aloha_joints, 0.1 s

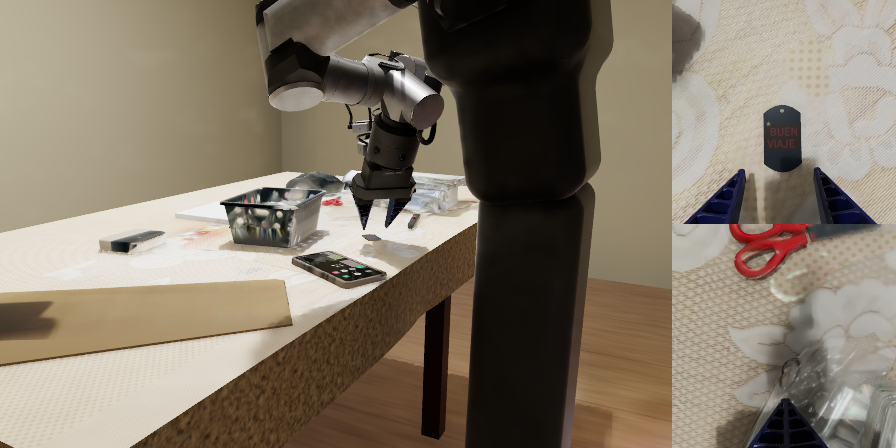R joints -21 -63 4 -80 -66 74 -100, 409 -479 62, 34 6 -94, 16 -99 0, 0. L joints -77 11 -87 -102 35 73 14, 268 -160 36, 36 -34 -87, -68 -73 0, 46. Camera -216 866 294, 47 -85 -22, -87 -49 0
[-1.349, 0.194, -1.526, -1.774, 0.615, 1.279, 0.253, 0.44, -0.365, -1.101, 0.076, -1.405, -1.151, 1.297, -1.743, 0.00]

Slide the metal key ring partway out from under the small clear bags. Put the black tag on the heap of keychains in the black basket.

[-1.333, 0.167, -1.543, -1.706, 0.600, 1.237, 0.268, 0.43, -0.410, -1.045, 0.121, -1.313, -1.114, 1.251, -1.784, 0.00]
